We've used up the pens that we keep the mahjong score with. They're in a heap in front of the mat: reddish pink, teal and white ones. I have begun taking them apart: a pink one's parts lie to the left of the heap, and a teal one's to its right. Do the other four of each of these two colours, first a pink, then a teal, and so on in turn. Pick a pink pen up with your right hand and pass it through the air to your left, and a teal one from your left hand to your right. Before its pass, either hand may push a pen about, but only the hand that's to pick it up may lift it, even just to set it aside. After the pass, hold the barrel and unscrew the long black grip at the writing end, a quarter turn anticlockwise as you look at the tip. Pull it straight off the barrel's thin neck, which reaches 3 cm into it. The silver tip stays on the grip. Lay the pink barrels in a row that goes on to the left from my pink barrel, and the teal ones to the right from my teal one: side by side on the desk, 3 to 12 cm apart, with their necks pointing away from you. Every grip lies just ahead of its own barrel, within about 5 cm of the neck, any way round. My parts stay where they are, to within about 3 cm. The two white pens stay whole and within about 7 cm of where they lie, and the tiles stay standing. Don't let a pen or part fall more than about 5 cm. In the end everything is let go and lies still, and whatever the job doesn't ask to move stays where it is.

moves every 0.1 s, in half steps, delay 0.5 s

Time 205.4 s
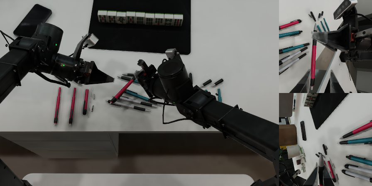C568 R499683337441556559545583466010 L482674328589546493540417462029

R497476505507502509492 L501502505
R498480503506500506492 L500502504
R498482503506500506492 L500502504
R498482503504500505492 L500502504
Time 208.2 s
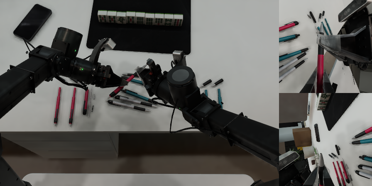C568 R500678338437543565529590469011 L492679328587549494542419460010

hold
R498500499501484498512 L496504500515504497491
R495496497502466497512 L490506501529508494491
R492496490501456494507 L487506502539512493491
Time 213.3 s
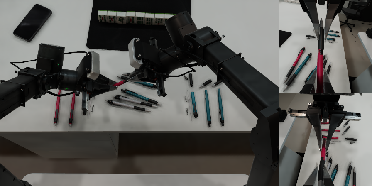C568 R500671330420558485488510599010 L485682328594533503509485402010

R502496497
R502496497
R501496498
hold
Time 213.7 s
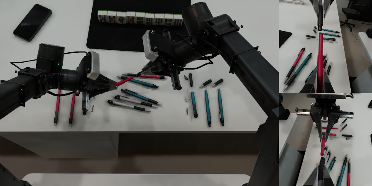C568 R504669331420558485488509599010 L485682328594533503509485402010

hold
hold
R485504503502504501492 L479508499494488510491
R471510506502508501492 L462516498486478520491
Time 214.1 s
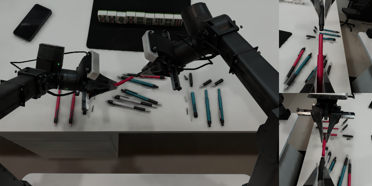C568 R504668331420558485488510599010 L485682328594533503509485402010

R460514509503512499492 L451520497481470524491
R460518513504514498492 L449524496479468525491
R461518514504514498492 L449522496480466523491
R460518516504514498492 L447522495481466524491
R460518516504514498492 L447522495482464522491
R462518517503514499492 L447522495482464522491
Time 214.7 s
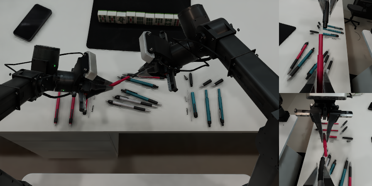C568 R500669331419557487490509599010 L479684328590543511521481404010

R462520517503516499492 L448522497483462520491
R461522519503516499492 L448522497483462520491
R459522518504514498492 L446522496484460519491
R459522518504514498492 L445522495487458518491
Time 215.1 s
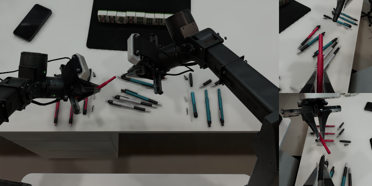C568 R491672332418557494498507600010 L468687327577559526547477415010

R459522518504516498492 L446522496488458516491
R459522518503516499492 L445522498490458517491
R461522519503516499492 L444520500493458517491
R461522519503516499492 L444520497493456517491
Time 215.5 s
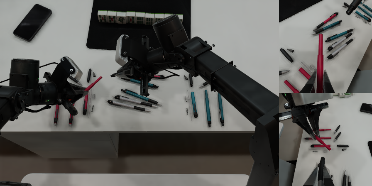C568 R485674333418557499503507600010 L460690326563569535565477428010

R459520518503516499492 L443518499495456516491
R458518520504516500492 L444518500496456514491
R458516520504516500492 L443518502499456513491
R459514522506516501492 L443516502501454514491
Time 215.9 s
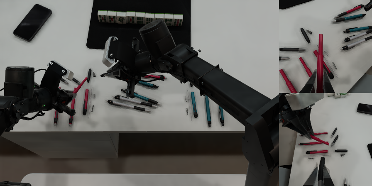C568 R478677334418557505510506599010 L450694325545577545583482447010

R457514521505516503492 L443516502504454514491
R457514521505516503492 L445518503506454513491
R460510521505516503492 L446534501506466510491
R465508521506514501492 L441544502505478508491
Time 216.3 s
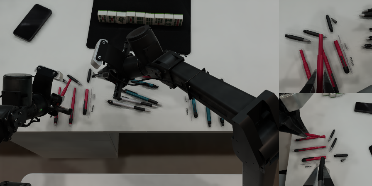C568 R470682335419557511518505598010 L439698324522583552596491475010

R473506519506512501492 L450540503504486505491
R470508519505514503492 L474530505505494503491
R463512520505516503492 L492528509
R458512520505516503492 L498522508
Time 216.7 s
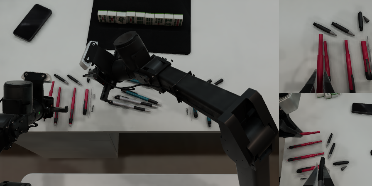C568 R463684336419557517524505597010 L429703322503583556600498497010

R457512519505516503492 L500512507
R458510520505516503492 L501504505503502499515
R460510521505516503492 L500502504502500501515
R463510520505516503492 L494480483495500501511
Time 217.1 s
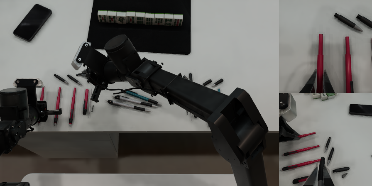C568 R458686338420556521528504596010 L424709322499582557600500503010

R465510521505516503492 L487458462490500501500
R465510521504516505492 L485448450486500501500
R451514524506518506492 L486456445477502500500
R437522528508522507492 L481462442469502501500
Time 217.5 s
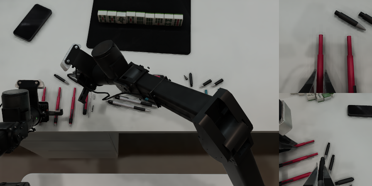C568 R450690339421556527535503594010 L424710322499582557600499502022

R428526527508526507492 L479462441468502500500
R451516520506520506492 L487478455477502500500
R461516523504518505492 L489480459479502499500
R462516529506516506492 L487476462479502499500
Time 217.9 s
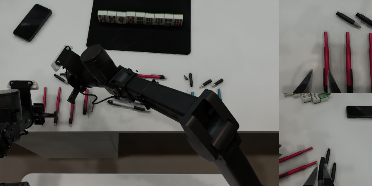C568 R443692341422554532540503592010 L421701316499585552600500502023

R467524529505516503492 L485470466481500501500
R472526520503512502492 L490478469482502499500
R475516515503510502492 L493484473484502500500
R481510517503512502492 L494488478487502499500
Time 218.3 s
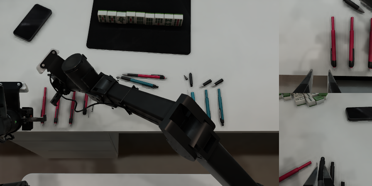C568 R432697342424552539547502588010 L418695308499592539600500502023

R491506516503510502492 L496494486491500499500
R498508511502508501492 L499500495496520507500
R501512510502506501492 L499502497497540512500
R500512512503506502492 L498502499498552515500
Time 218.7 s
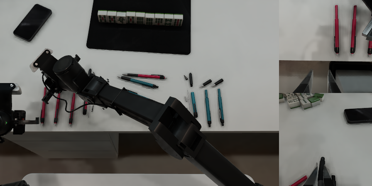C568 R426702346425550544551501586010 L415689302499596530600500502023

R498514511503506502492 L498502499498554515500
R498510511505506503492 L498502499498572522500
R498506511505506503492 L500502500498592527500
R500500512505506503514 L498502499498604531500
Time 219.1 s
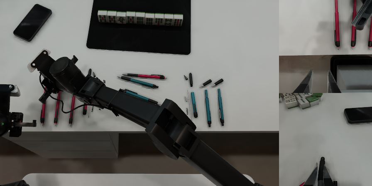C568 R425704346426551545553501585010 L415688301499596527600503492023

R500500512503506502513 L499502497498608531500
R501500510503506502510 L499504497497572521500
R501500510503506502500 L501504498497534510500
R501498510503506502500 L501504498496510502500
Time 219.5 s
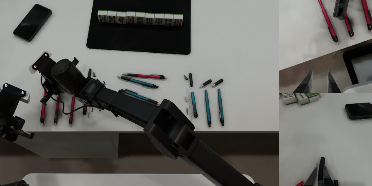C568 R425707346426551545553501585010 L415688301499596527582516445023

R501498510503506502500 L501504498
R500500507503506502500 L499504497
R500500504
hold
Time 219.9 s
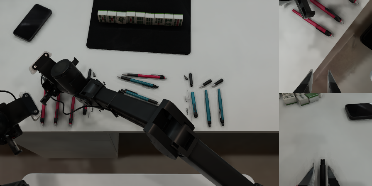C568 R425707346426551545553501585021 L415688301499596527553523418023

hold
hold
hold
hold
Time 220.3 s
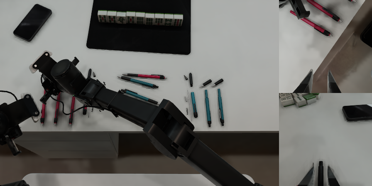C568 R425706348427549548555500584021 L415689301500597526552523417023

R515476495497500501500
R529450489495500501500
R538422487495498504500
R521428496498498508500
R534450494492498509500
R554468488484496507500
R565456487482496510500
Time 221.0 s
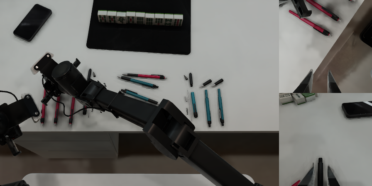C568 R428707346429552547555501583021 L415689301500597526552522417023

R540450498490498513500
R540454498488498512500 L522500513499506502500
R554464490482496510500 L545502526496512502500
R566458483480496511500 L557500538496514502500
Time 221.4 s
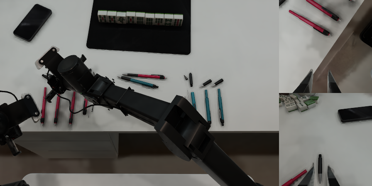C568 R436697343426553542554509584021 L415689301500597526552522417023

R543460490488498509500 L537498528501506503500
R544464493488498509505 L535498527501506503500
R556470487483496509505 L544498533498508503500
R568466482478494510500 L556500540496512502500
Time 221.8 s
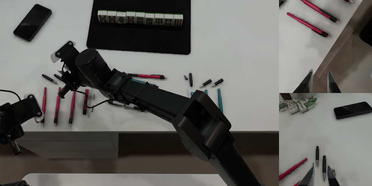C568 R445692343424552539554518582021 L419689302500597523546521414023

R547470491486496508500 L537498528499506502500
R548478489485496505500 L536498526499508502500
R560484482481496505500 L545498531499510502500
R572478480477494507500 L556500535496514502500
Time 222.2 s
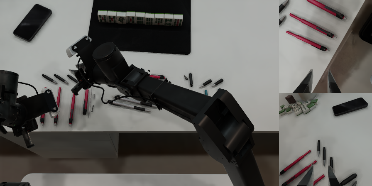C568 R455686341421551533553529580024 L428690307500598521539519410023

R551480488485496505500 L539500525499508502500
R549484487485496505500 L537500524499508502500
R559486479481494505500 L546498529497510501500
R573482478477494507500 L558500536496514502500
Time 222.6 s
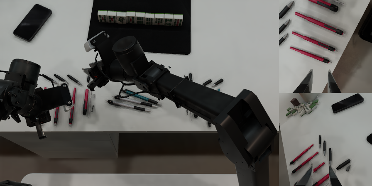C568 R466682339419551528551539577025 L436690313500598518531517407023

R554484488484498504500 L538500522497508501500
R551488484484496504500 L537500520497508501496
R558488476479494504500 L545498526496512502500
R574484476476494505500 L558500532495516501500
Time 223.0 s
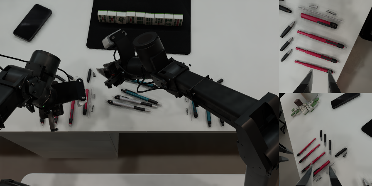C568 R477679337417551522548548573025 L444690318500599516523516404023

R553488485484494504500 L537500520497510501500
R551488481484492504505 L537500520497510501500
R559488474481492505505 L546498525495514501500
R575482475478494506500 L558500532495518501500
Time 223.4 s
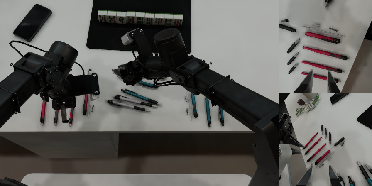C568 R490676336415550516547559565025 L454691324500599513514513402020

R552486479484494504500 L538500518496512500500
R548488477484492504500 L538502518496512500500
R556480475481492505500 L547502523495514501500
R574478476478494506500 L560506528494518499500
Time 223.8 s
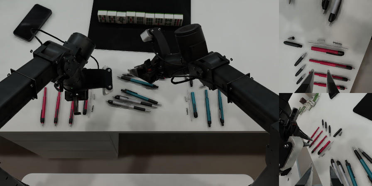C568 R500675335414550511546566560029 L461691329500599511508511401019

R552484479484494504500 L540504514494512499500
R548484477484492504500 L538506515494512499500
R555482477481492505500 L546506520496514500500
R565482476478496506500 L553510524494516499500
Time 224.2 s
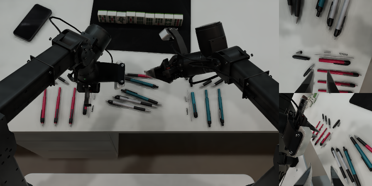C568 R513673333414550504545573551029 L471692335499600508498508400019

R549484476480496507500 L540508514494514499500
R521486480489494507500 L532508512494512499500
R501488487493496508500 L531508511496510500500
R496488491498498508500 L530508508496510500500
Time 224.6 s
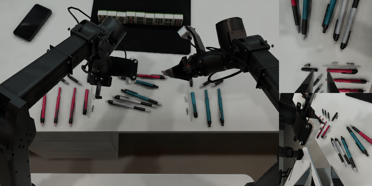C568 R525670332414551498545578545029 L478694340499600506490506401019

R497488494498498508500 L525506505497508498500
R497488494496498507500 L521502503497506498500
R497490494496500507500 L520502502497506498500
R498492496 L518502501497506498500
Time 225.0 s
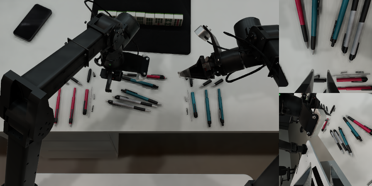C568 R530670330414550495544580541029 L484696344499600503483503402019

R499496497 L516502500497506498500
R499496497 L517502503497506498500
L514500499
L509500496
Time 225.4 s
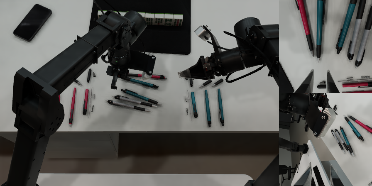C568 R530669329413548494542581541029 L488697346500600503480503402019

L506498494
L505496496
L505496496
L505498496
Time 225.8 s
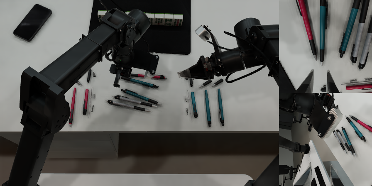C568 R530669329412547494541582540029 L490698347500600502477502403019

L505498496
L504498498
hold
hold
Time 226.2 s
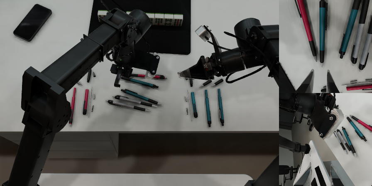C568 R530669329412547494541582540029 L490698347500600501477501403019

hold
hold
L500522500
L502544501500502500500
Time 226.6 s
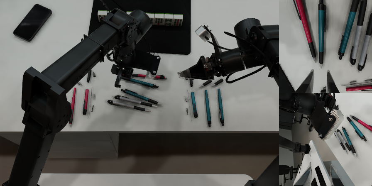C568 R530669329412547494541582540029 L490698346500600501476501403019

L502552501
L504550505
L502546504
L502542504
L502534504
L502528504
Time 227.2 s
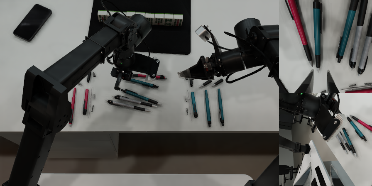C568 R530669329412547494541582540029 L490704345500600500476500403019

L499518502500502500480
L499510502500502500480
L499508502502500501490
L499506502502500501490
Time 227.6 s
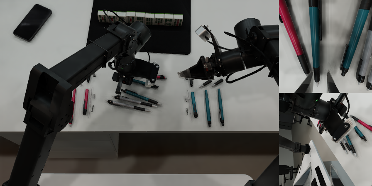C568 R530669329412547494541582540029 L490711345500600500475500403019

L499506502502500501490
L499486502
L499464502
L497454501
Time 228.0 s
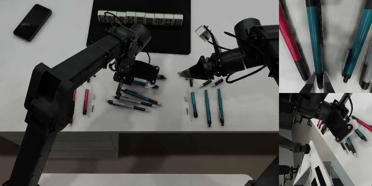C568 R530669329412547494541582540029 L490712345500600500475500403010

L496454500
L499456497512506491490
L505458496523512481490
L514456499530516473490
L522456506533518471490
R493504500 L521458503534518474490
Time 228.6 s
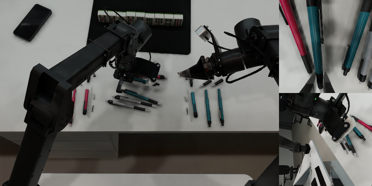C568 R530669329412547494541582540029 L491707346501600501475501403010

R486508501 L520456502534518474490
R481510501 L521456503536518475491
R482510503 L521456503537518473491
R482508503 L524458503539518474491
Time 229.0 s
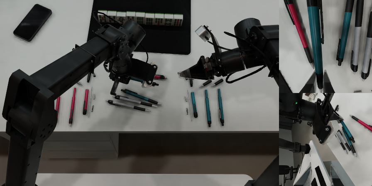C568 R530669329412547494541582540029 L491700344513598514468517407010

R482510503 L525456501539516477491
R482510503 L525456501539516477491
R482510503 L526456499539514477491
R482510503 L526458499542514476491
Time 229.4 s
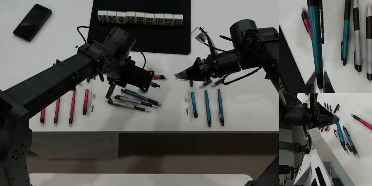C568 R526670328412547493541582539029 L493694342529591530462540416010

R482512503 L528456496542514476491
R484512504 L528456496541512478491
R487510506 L524460498536508482491
R490508506 L522464499531506483491
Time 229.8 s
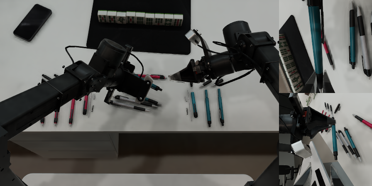C568 R523672328412547493541583539029 L496689340544578545461561431010

R496506507 L511472504520502489491
R497508505 L509474505519500491491
R497508505 L510476503519500491491
R494510506 L512476500522502490491
